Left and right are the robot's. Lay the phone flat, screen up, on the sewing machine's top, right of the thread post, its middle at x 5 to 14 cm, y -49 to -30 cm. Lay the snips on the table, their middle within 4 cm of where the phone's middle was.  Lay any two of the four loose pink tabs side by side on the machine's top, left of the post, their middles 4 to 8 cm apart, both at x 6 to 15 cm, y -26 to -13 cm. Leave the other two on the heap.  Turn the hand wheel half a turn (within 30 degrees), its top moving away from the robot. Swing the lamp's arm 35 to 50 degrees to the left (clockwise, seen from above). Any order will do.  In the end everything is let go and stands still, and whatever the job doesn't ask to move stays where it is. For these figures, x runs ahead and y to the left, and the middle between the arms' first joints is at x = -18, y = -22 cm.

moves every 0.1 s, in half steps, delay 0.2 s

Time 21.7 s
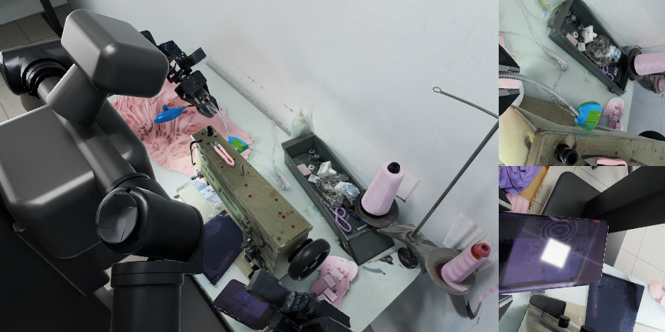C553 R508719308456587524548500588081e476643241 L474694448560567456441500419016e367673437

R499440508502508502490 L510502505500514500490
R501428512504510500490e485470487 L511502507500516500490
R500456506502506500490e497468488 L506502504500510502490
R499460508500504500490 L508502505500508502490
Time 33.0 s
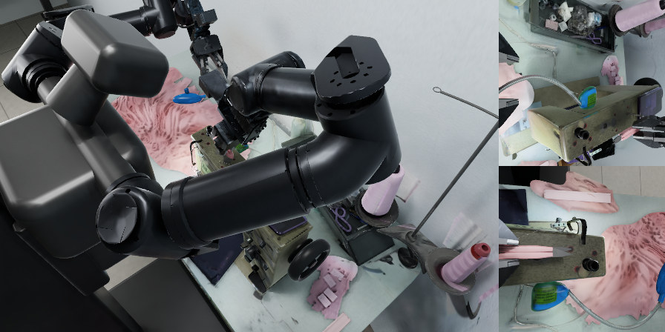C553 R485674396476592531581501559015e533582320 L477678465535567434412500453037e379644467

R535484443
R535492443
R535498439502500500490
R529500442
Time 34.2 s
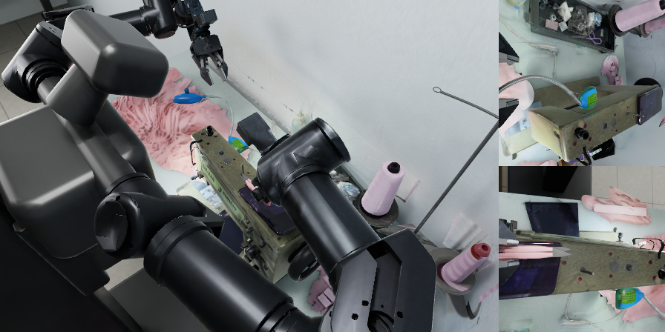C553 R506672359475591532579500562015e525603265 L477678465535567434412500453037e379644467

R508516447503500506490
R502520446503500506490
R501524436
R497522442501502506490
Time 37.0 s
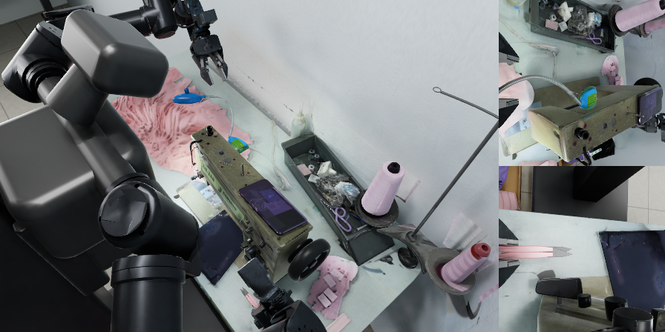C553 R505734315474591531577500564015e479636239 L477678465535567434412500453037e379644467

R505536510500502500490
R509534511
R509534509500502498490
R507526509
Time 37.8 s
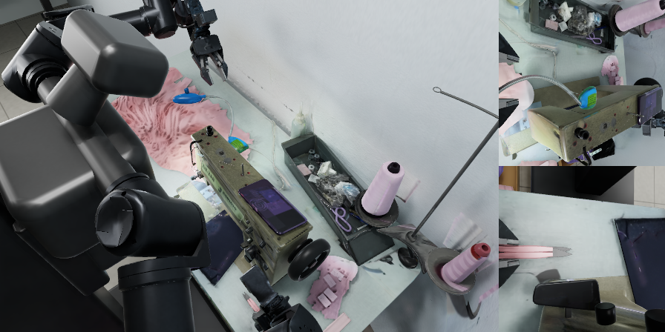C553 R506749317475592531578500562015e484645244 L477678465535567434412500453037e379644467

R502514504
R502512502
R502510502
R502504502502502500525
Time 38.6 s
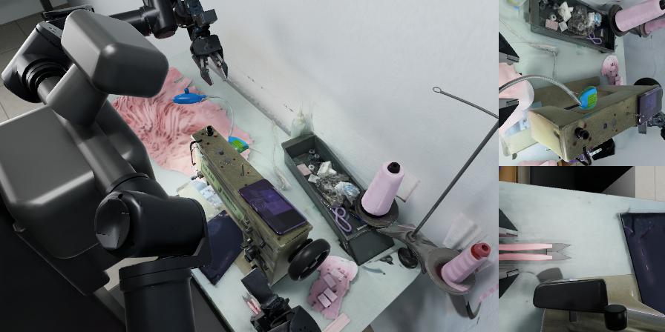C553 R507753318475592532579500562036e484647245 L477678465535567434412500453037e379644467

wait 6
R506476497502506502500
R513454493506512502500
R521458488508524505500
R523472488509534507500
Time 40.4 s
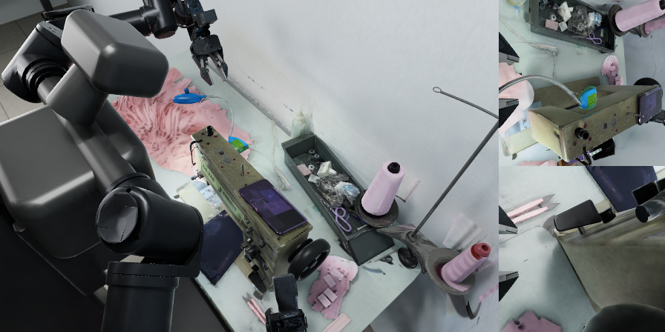C553 R519742317494583555599499512039e466648243 L477678465535567434412500453037e379644467

R531492509508540499500
R533492511508540499500
R529492510510540499500
R533492511508538497500
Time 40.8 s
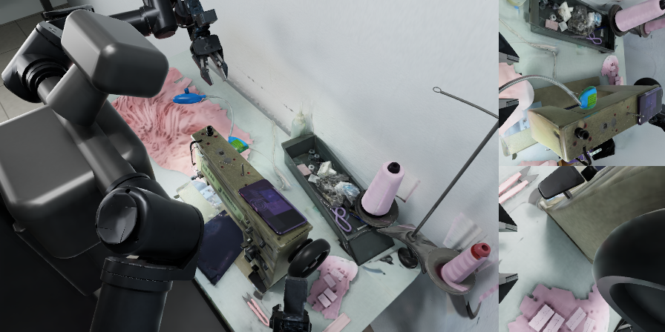C553 R525740317510580558599499483043e457652245 L477678465535567434412500453037e379644467

R531494511508538497500
R533494513508540497500
R533496513508540497500
R535494515508538497500
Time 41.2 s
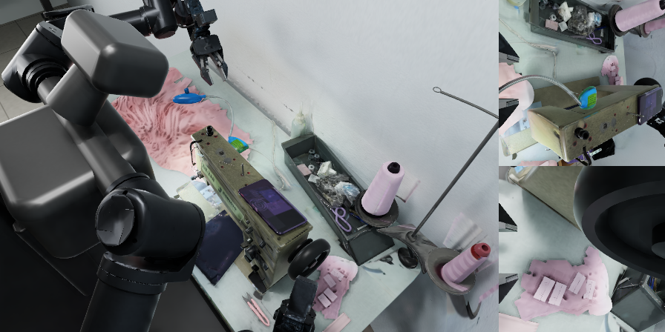C553 R531740319529577557590499456043e449658251 L477678465535567434412500453037e379644467

R535496515506536497500
R533496515506534497500
R523496514506524497500
R517498513504516498500e505508506
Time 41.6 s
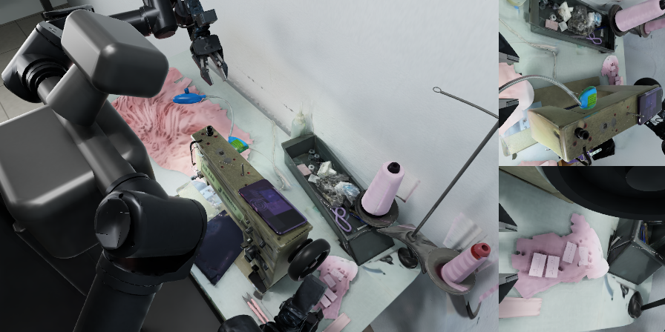C553 R538739320545574550575499433043e443665259 L477678465535567434412500453037e379644467

R515502509502514498500e514502495
R513504507500510498500
R511506509502508500500
R511504509502510500500
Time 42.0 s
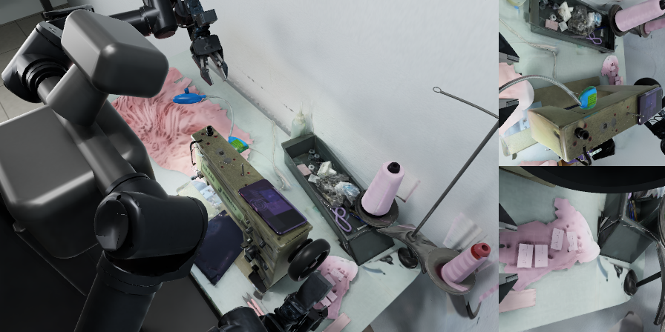C553 R542739322553572545565499424043e443668263 L477678465535567434412500453037e379644467

R511504507502512498500e510504499
R507504509502508498500e515496489
R502504502
R498504500
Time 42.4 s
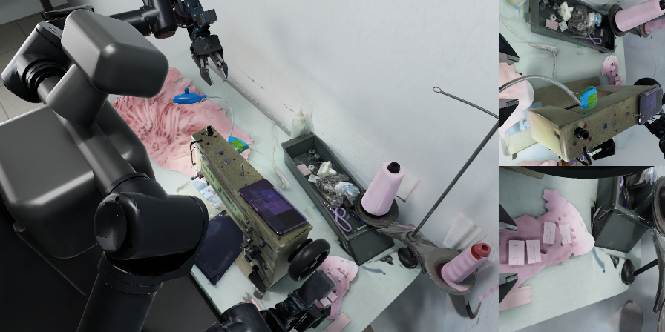C553 R545740323557571542559500419043e444670264 L477678465535567434412500453037e379644467

R496502500
hold
hold
hold
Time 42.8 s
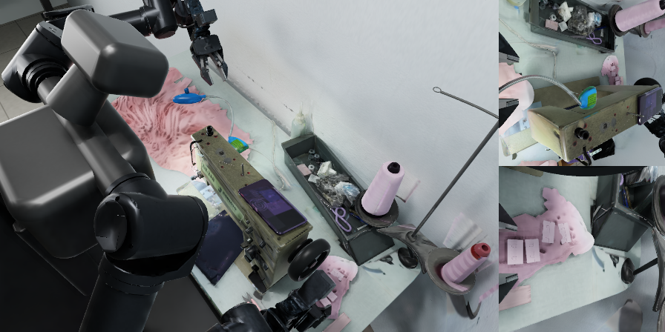C553 R545740323557571541559500419043e445669263 L477678465535567434412500453037e379644467

hold
R513516509
R525530516
R534532523
R536524525
R525512518e534508501
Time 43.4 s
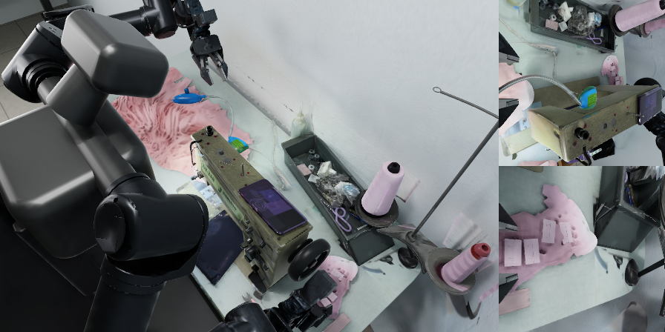C553 R547744325557571541559500419043e448671264 L477678465535567434412500453037e379644467

R515512509e527502494
R508520503
R504516502
R504504502
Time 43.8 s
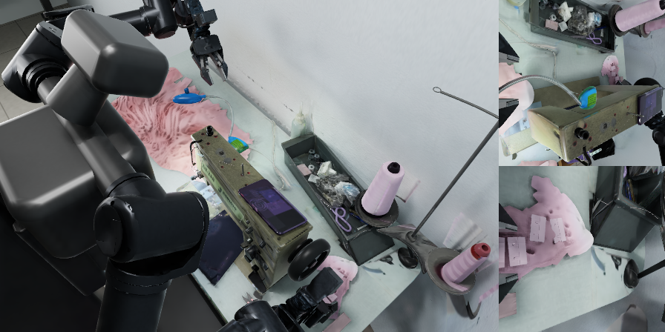C553 R551748328557571542559500419043e453673266 L477678465535567434412500453037e379644467

R502500502500502500460
R502500500500502500460
R500502500500500502468
R500502500500500502468
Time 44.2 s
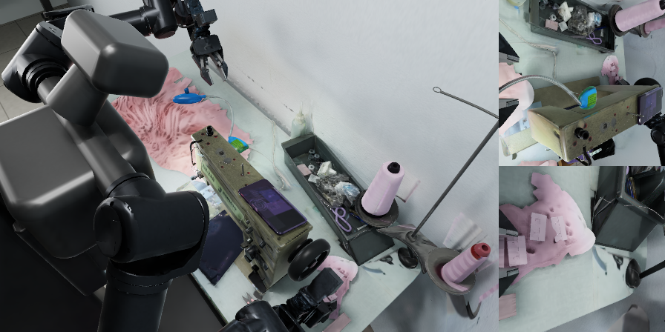C553 R551749328558571541559499419032e454674266 L477678465535567434412500453037e379644467

R500502500500500500468
R498494500
R496486498
R494474496
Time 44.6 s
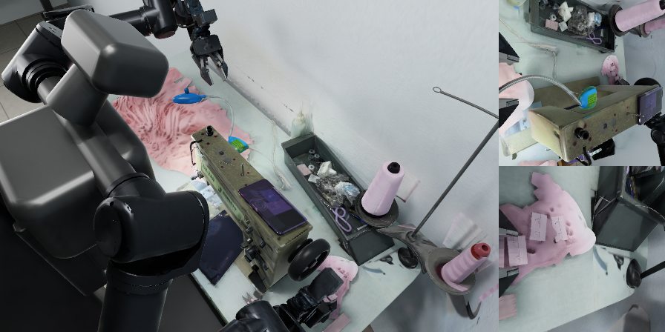C553 R551749328557571541559500419032e454674266 L477678465535567434412500453037e379644467

R493468493e498482478
R497478494e501486482
R499494494
hold
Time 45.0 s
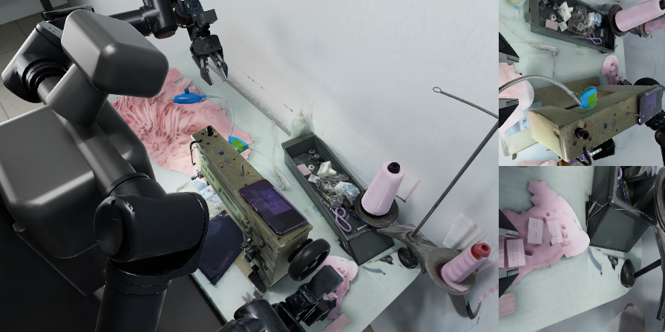C553 R550744328557571542558500419032e453672264 L477678465535567434412500453037e379644467

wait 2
R505470490500490500490
R509442485502482500490
R514408481500476498490
R507394483498472498490
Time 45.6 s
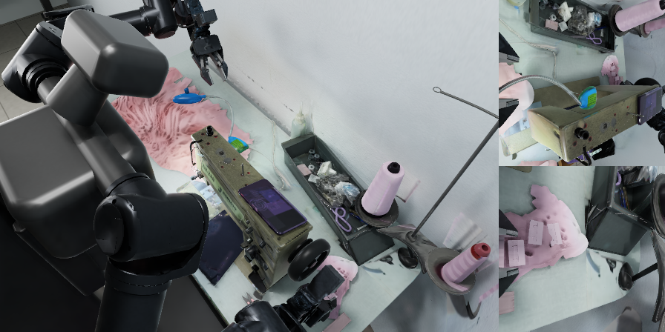C553 R550740327555571545562501422032e455669261 L477678465535567434412500453037e379644467

R507384487496472496490
R503386490496474498490
R500382496496472500490
R500382498496472500490
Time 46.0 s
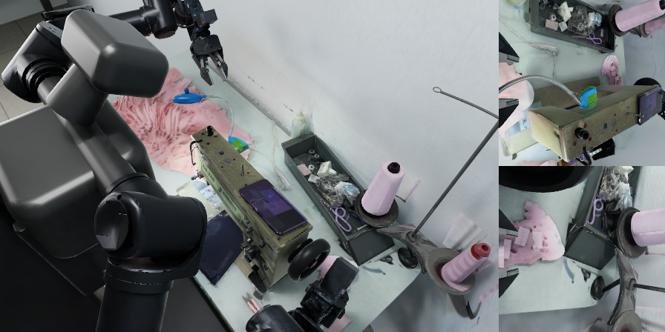C553 R551719325545571554576501435032e460660251 L477678465535567434412500453037e379644467

R493384509496470498490e538464477
R487388517496470498490
R471398536496470498490
R464408549496468498490
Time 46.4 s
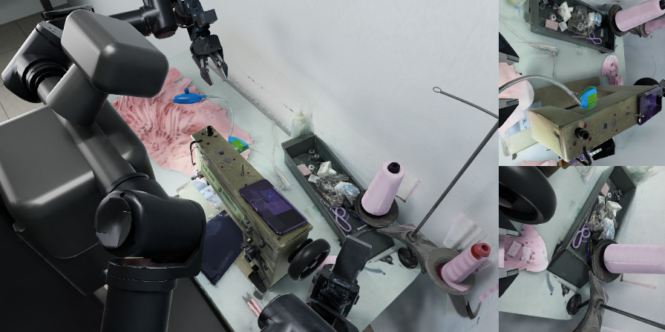C553 R549696326531572562588502453032e468651245 L477678465535567434412500453037e379644467

R457434557498470498490
R463454553498476496490
R462468551500478498490
R461472553500478498490
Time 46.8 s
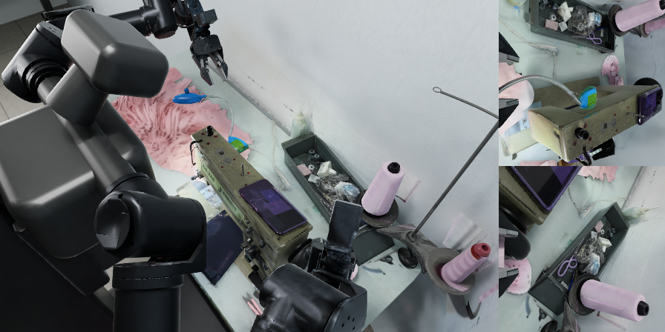C553 R540681335518574565596502472032e478647243 L477678465535567434412500453037e379644467

R457476555500476500490
R464478551500478498490
R464482551500478498490
R457484557500476498490
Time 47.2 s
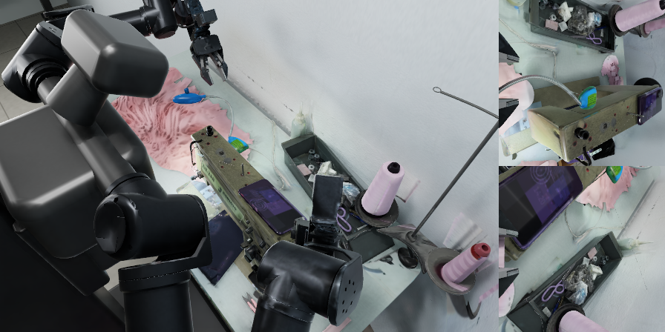C553 R532677345507574567599502487032e487646245 L477678465535567434412500453037e379644467

R464486551498478498490e563464513
R464486551498478498490e569452516
R463488553498478500490
R466490547500480500490
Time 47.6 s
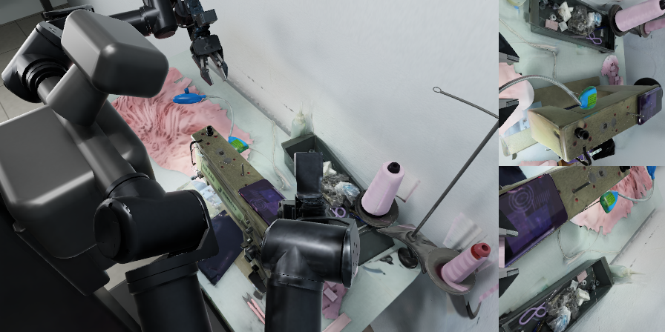C553 R523674356496574567600502503032e499641248 L477678465535567434412500453037e379644467

R468490547498482498490
R459490553498480498490
R468492544498482498490
R467496539496484498490
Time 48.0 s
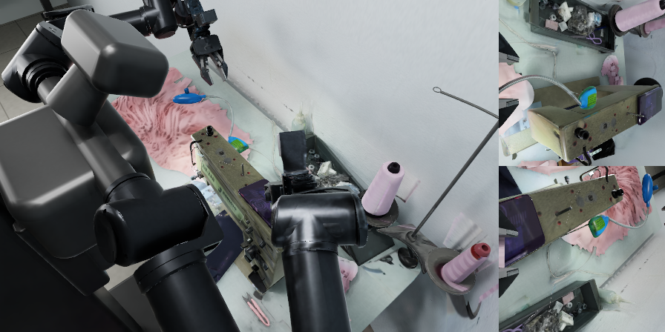C553 R515672367486574566599503517032e513627254 L477678465535567434412500453037e379644467

R460496545496484498490
R465504533492486495490
R459506537492488497490
R452502546496486498490
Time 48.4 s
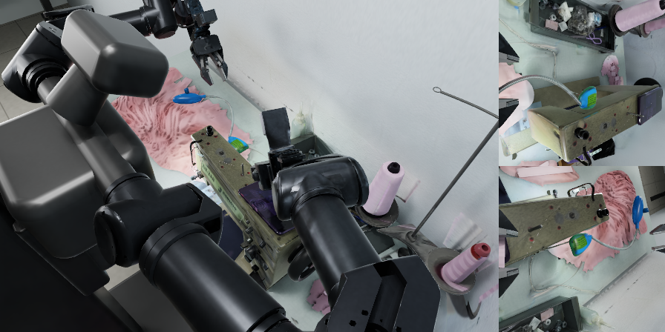C553 R507669377480574565596502527032e524598265 L477678465535567434412500453037e379644467

R456502543496486498490
R454506542496486500490
R452504550498486498490
R454506546498486498490
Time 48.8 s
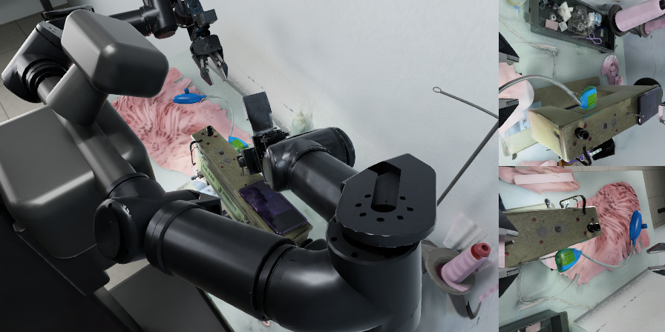C553 R498669386476575561593501535032e529584282 L477678465535567434412500453037e379644467

R454514546498486500490
R454520550498486500490
R452522548498486500490
R452526548500486498490
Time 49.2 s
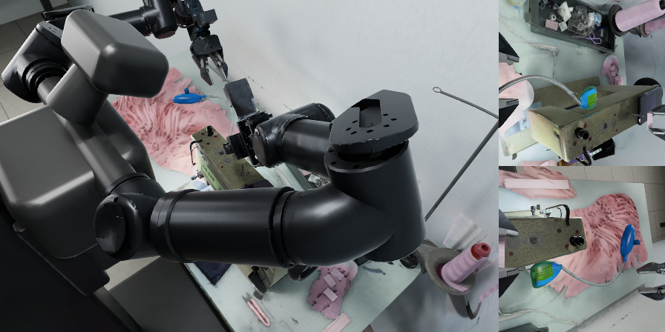C553 R490670396471576558590501544032e532579300 L477678465535567434412500453037e379644467

R452530550500484498490
R454530546498486500490
R467522531500490502490
R476524522500492500490
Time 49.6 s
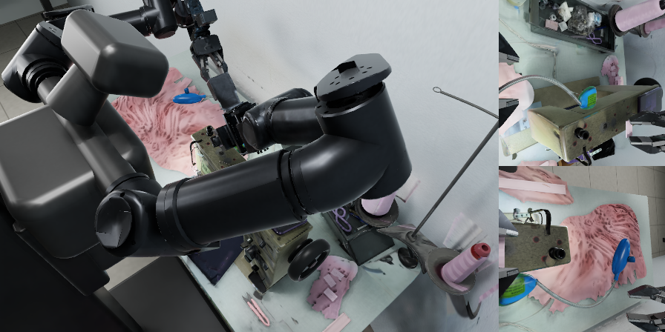C553 R481675406466577555585500553032e532579318 L477678465535567434412500453037e379644467

R482528521
R482526519500494500490
R485522515
R487516513
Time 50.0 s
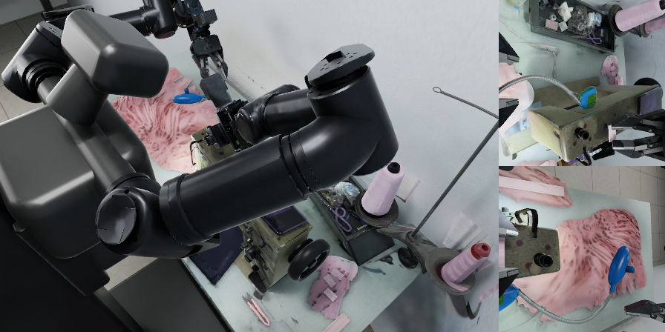C553 R476680411464577553582499557032e532582327 L477678465535567434412500453037e379644467

R491512509500498500490
R496512506
R498512504
R498514502
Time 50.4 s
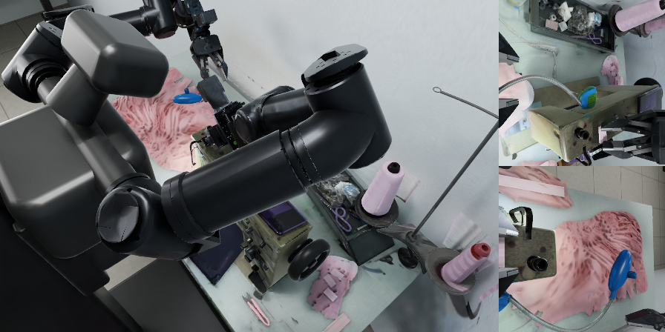C553 R474683413463577552581499559032e532585331 L477678465535567434412500453037e379644467

R500516500
R500512500
R500506500500500502514
R500502502500500500514
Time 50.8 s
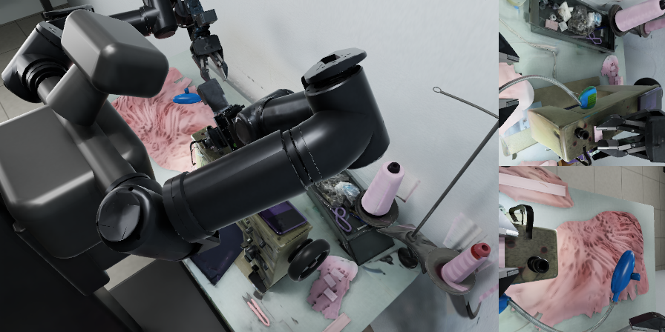C553 R474686413463577552581500559032e532586333 L477678465535567434412500453037e379644467

R500502500500500500512
hold
hold
hold
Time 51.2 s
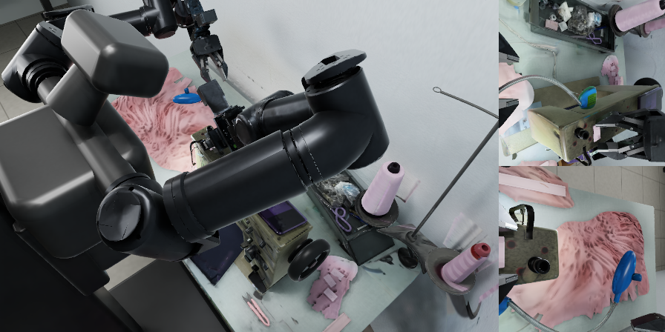C553 R474686413462577552581500559045e532587333 L477678465535567434412500453037e379644467

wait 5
R509474493
R515450483500502500500
R531446468500508500500
R540456455500510500500
R546464450500512500500
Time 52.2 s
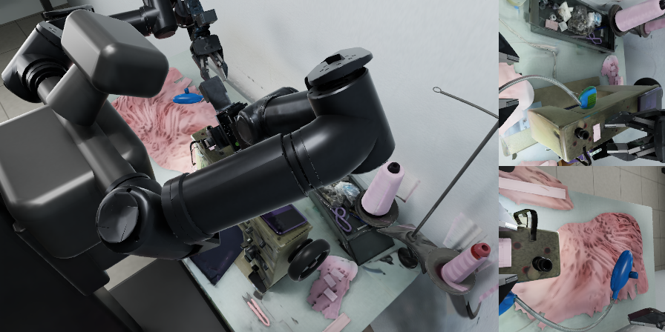C553 R476681410462577552582501558045e533584327 L477678465535567434412500453037e379644467

R529478470502508498500
R529484468500508498500
R536484453498510500500
R545480448500512500500
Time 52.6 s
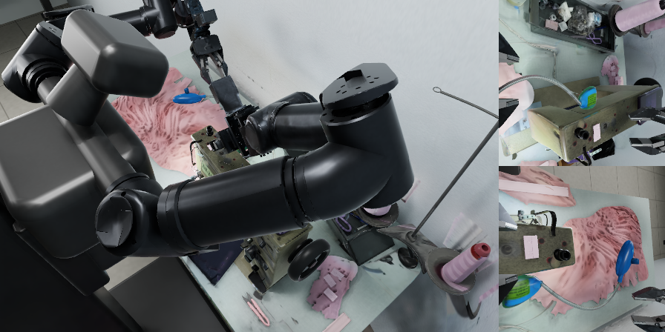C553 R483675402466577554585501552045e533581312 L477678465535567434412500453037e379644467

R547482448500514500500
R547486446500516500500
R540488451502514500500
R542492451502512500500
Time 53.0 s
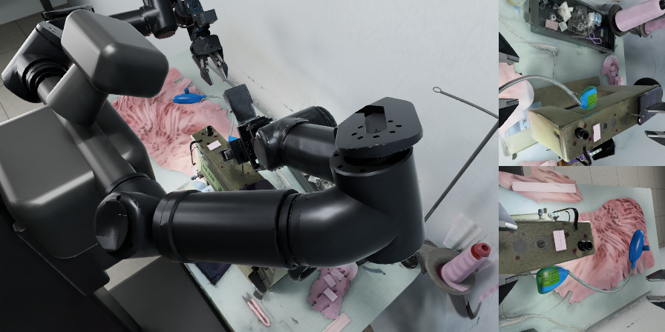C553 R491673392471577556590502544045e533582296 L477678465535567434412500453037e379644467

R546496450500514500500
R542496455500514502500
R542496457502514500500
R548500454502516500500
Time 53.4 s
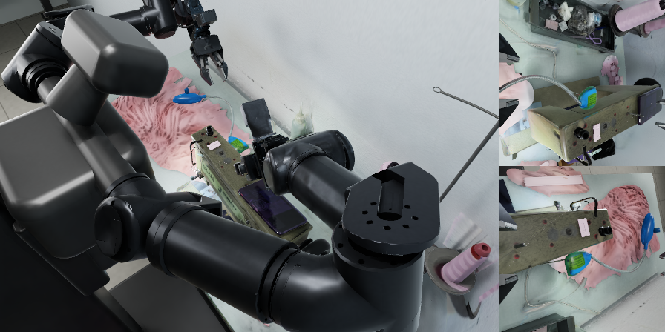C553 R500673381476578558593502536045e529589278 L477678465535567434412500453037e379644467

R539498461504514502500
R539498461504516500500
R544498455504518500500
R537494465506516500500
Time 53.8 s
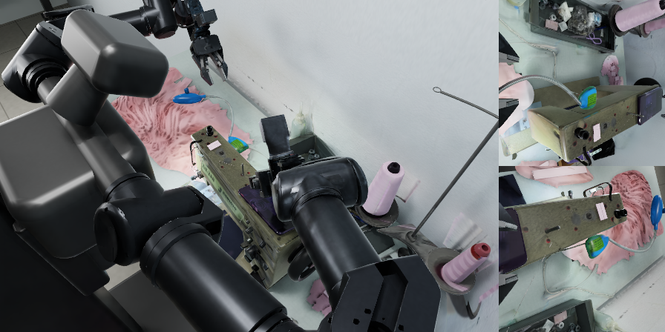C553 R509674371482578560596503526045e522605262 L477678465535567434412500453037e379644467

R539492469508518501500
R542500455504520500500
R536504457502518500500
R536508453502518500500
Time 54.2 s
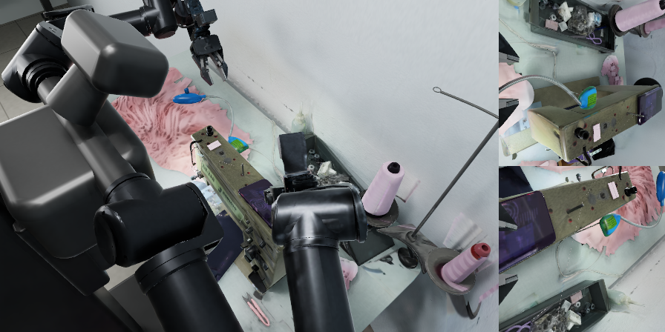C553 R518675362489577562599502515045e511631252 L477678465535567434412500453037e379644467

R539512445500518500500
R534514449500518502500
R534514449500518502500
R539514443500520502500
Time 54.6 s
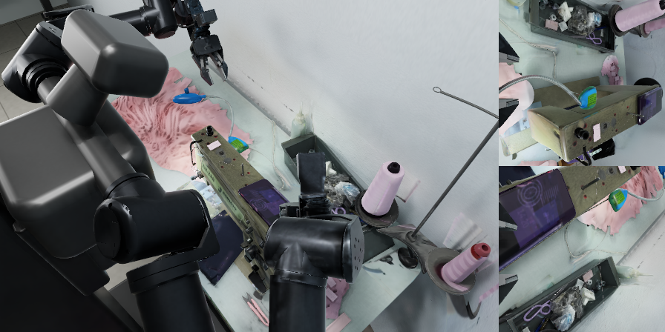C553 R527676352498577564600501502045e498641248 L477678465535567434412500453037e379644467

R539516443498520502500
R539520445498518502500e453492480
R539522443500518502500
R539526439500518502500
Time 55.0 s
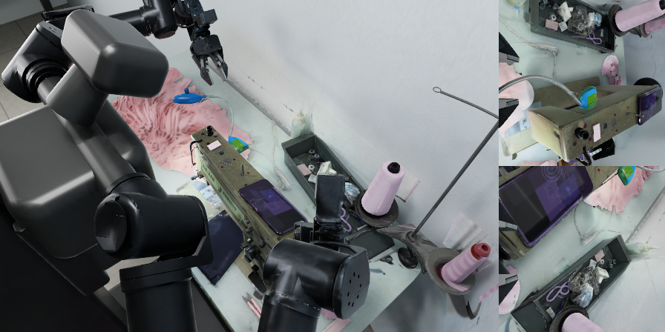C553 R535678342506577564599501489045e488643244 L477678465535567434412500453037e379644467

R521516464500512502500
R519526469500514502500
R529538462500518500500
R532550453500520502500
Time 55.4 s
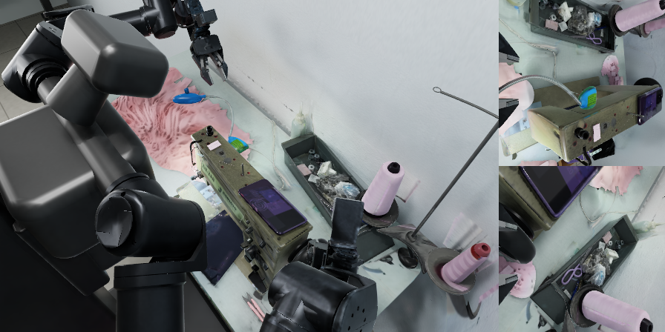C553 R542682332512577563598501479045e480642242 L477678465535567434412500453037e379644467

R518532471502512502500
R512542481502514502500
R516558481500518500500
R514570477502522500500
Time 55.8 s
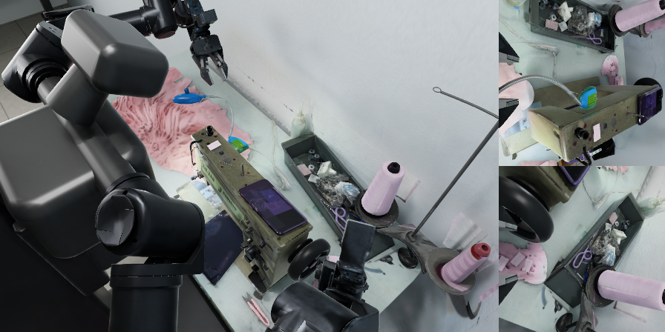C553 R547690326519576561595502468045e475644241 L477678465535567434412500453037e379644467

R509540489502514500500
R502544494502514502500
R508558497500518498500
R502574496502520500500
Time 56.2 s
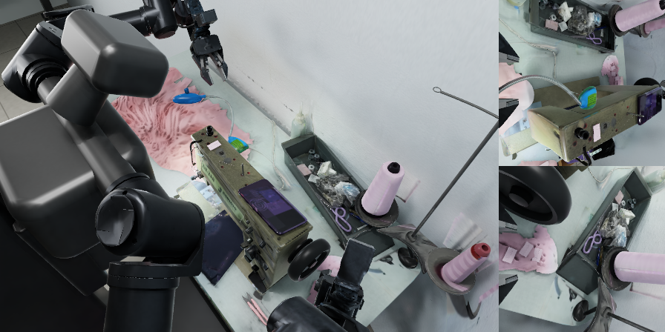C553 R550701322527576559590501457045e470648243 L477678465535567434412500453037e379644467

R500546502502512502500
R500546502502512502500
R504558502500518498500
R498574502502520500500e471546532
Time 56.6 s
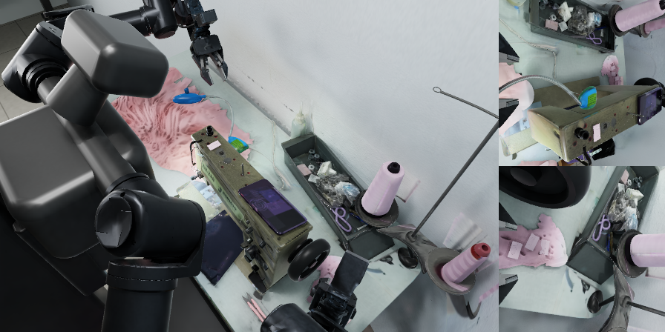C553 R551713321534576555584501447045e466653245 L477678465535567434412500453037e379644467

R498544506502512500500e482534525
R499542512502514502500
R503548514500516500500
R497552514502514502500
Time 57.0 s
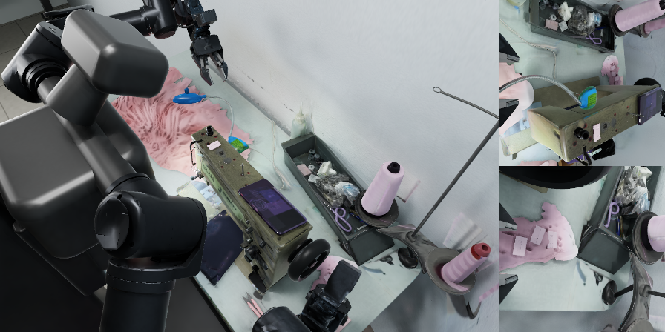C553 R551724321541576551578500437045e462659250 L477678465535567434412500453037e379644467

R499540514502510500500
R501526508500508500500
R499518512500506500500
R501516514500506500500
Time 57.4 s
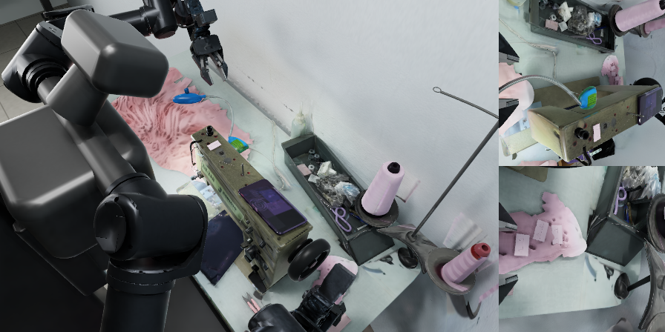C553 R550734323545576547572501430045e460665254 L477678465535567434412500453037e379644467

R499516514500506500500
R501512512
R501510510500504500500
R503510510
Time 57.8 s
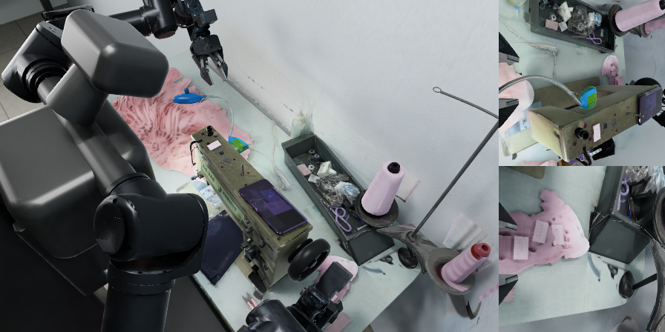C553 R550737325547577544569500427045e460667257 L477678465535567434412500453037e379644467

R501510510500504500500
R501508508500504500500
R501504506
hold
